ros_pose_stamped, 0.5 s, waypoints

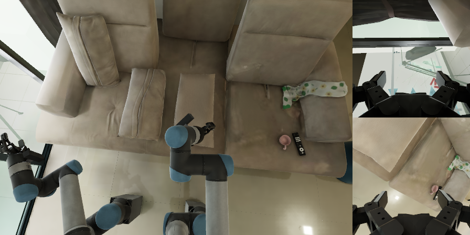R 429 -204 423, 28 -47 -84, 57 -62 54, 85. L 319 681 438, 78 61 -13, -10 -8 -99, 85. Camera 198 -88 1300, 32 3 -95, 10 -100 0
right_pose: {position: {x: 0.4291, y: -0.2036, z: 0.4231}, orientation: {x: 0.899, y: 0.332, z: 0.054, w: 0.279}}
right_gripper: {position: 0.0847}
left_pose: {position: {x: 0.3190, y: 0.6810, z: 0.4381}, orientation: {x: -0.676, y: 0.329, z: -0.287, w: 0.594}}
left_gripper: {position: 0.0849}

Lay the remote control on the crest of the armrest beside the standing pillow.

right_pose: {position: {x: 0.5356, y: -0.3287, z: 0.3539}, orientation: {x: 0.942, y: 0.292, z: 0.019, w: 0.163}}
right_gripper: {position: 0.0848}
left_pose: {position: {x: 0.3190, y: 0.6808, z: 0.4381}, orientation: {x: -0.676, y: 0.329, z: -0.287, w: 0.594}}
left_gripper: {position: 0.0850}
